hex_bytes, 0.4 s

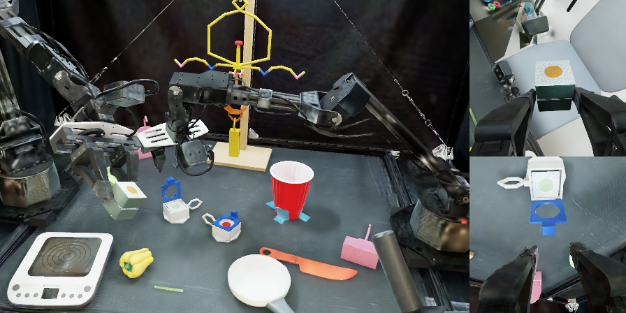R -133 497 867, -15 96 23, -84 0 -54, 34. L -160 370 554, 50 52 -70, -55 -43 -72, 36. Camera 618, 2 47 88, 100 -4 0

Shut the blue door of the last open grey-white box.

7C47EA85B8008008007AA800800800800800800FFF
